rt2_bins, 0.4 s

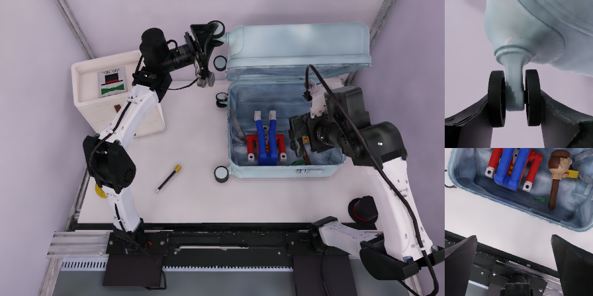R 206 -227 347, 66 25 -71, 36 -93 0, 84. L 494 23 473, 36 -93 9, 22 0 -97, 44. Camera -198 -24 971, 52 4 -85, 1 -100 -4

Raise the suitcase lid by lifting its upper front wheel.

0 128 128 128 128 128 128 0 128 129 128 128 128 127 255
